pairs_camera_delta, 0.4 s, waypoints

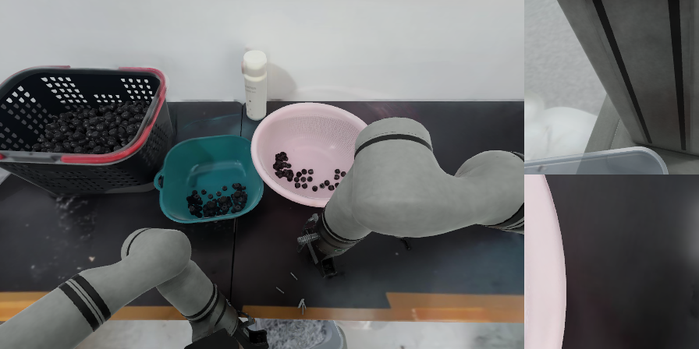R 104 168 459, 0 53 85, 30 81 -50, 0. L -6 362 435, 42 80 43, -90 44 7, 3. Camera 499, 0 -53 -85

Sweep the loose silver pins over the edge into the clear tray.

R: position x=-48 y=+15 z=-1 rotation rx=+0.1 ry=+1.9 rz=+2.5 | L: position x=+0 y=+0 z=+0 rotation rx=+0.0 ry=+0.1 rz=+0.0 grip=-3
